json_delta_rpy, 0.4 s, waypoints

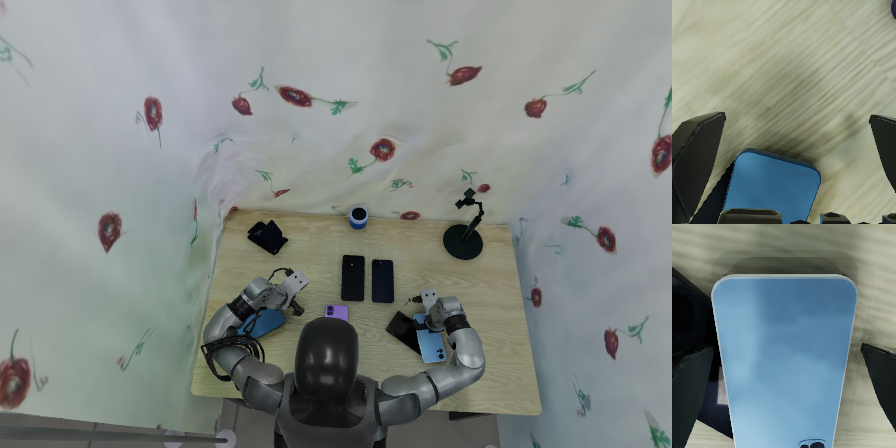R 249 -269 20, 8 1 -100, 20 -98 1, 81. L 273 141 58, 23 -22 -95, -66 -75 1, 81. Camera -86 -6 1206, 48 3 -87, 9 -100 1

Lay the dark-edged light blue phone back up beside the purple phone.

{"left": {"position": {"x": -46.8, "y": 65.9, "z": -6.5}, "rotation": {"roll": 6.0, "pitch": 7.1, "yaw": -14.8}, "grip": 1.00}}
